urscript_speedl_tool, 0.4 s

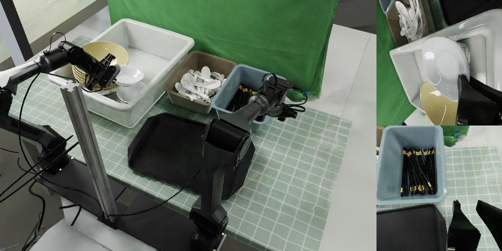R 294 831 840, 26 83 48, 88 0 -48, 37. L -271 805 987, 40 82 42, -59 58 -57, 3. Camera 1009, 0 73 69, 100 0 0

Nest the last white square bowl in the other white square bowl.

speedl(in_tool([0.000, 0.000, 0.000, 0.00, 0.00, 0.00]), a=5) # right
rq_move(156) # right
speedl(in_tool([-0.025, 0.006, -0.003, -0.01, 0.01, 0.03]), a=5) # left
rq_move(255) # left
